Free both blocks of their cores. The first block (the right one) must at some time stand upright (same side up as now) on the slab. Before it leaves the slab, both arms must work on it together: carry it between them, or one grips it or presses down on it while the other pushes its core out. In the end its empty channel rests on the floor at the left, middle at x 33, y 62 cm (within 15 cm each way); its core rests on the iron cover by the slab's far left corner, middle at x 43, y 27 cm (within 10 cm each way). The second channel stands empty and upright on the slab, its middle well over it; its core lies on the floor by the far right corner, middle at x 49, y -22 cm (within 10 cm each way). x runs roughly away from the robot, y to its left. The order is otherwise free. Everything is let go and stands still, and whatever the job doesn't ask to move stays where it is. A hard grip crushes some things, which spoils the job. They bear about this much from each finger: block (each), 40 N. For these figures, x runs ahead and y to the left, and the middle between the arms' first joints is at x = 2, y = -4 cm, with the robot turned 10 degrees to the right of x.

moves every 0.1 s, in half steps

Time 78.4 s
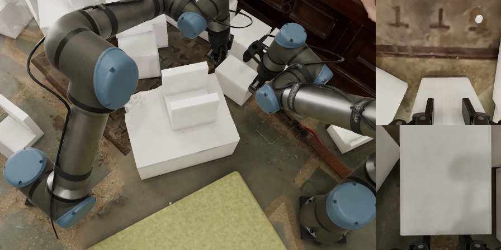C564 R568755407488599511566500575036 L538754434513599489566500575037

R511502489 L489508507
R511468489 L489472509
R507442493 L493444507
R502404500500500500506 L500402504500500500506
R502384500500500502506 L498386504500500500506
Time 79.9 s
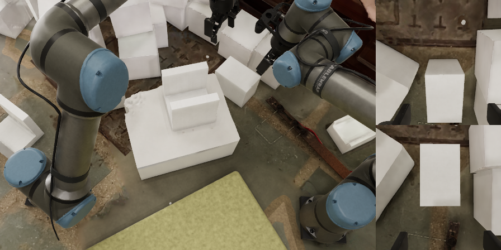C564 R570719406487598512566500575087 L536718435513598488566500575088

hold
hold
hold
hold
hold
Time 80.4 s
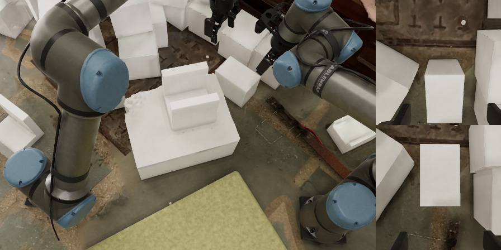C564 R570719406487598512566500575087 L536719435513599488566500575088

hold
hold
hold
hold
hold
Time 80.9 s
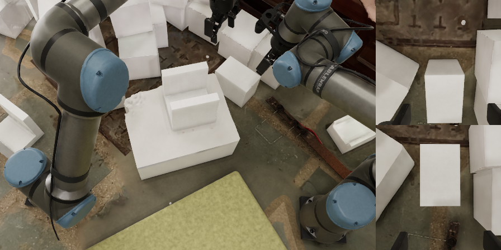C564 R570719405487598512566500575087 L537719435513599488566500575088

done
